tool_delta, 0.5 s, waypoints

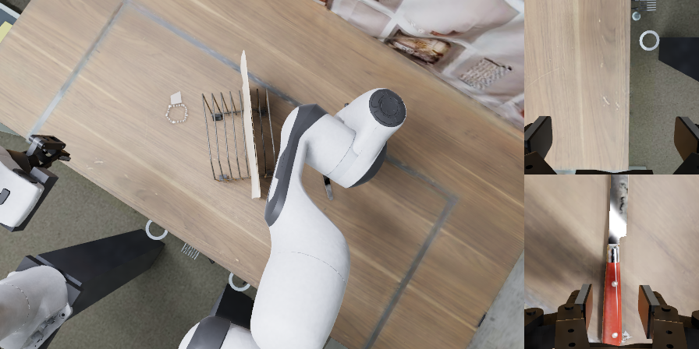R 169 938 143, -14 99 -3, -97 -14 -20, 34. L -373 670 38, 2 100 1, -55 2 -84, 85. Camera 996, 1 100 7, 100 -1 0

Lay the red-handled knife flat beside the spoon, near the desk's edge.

R504499536503499503497
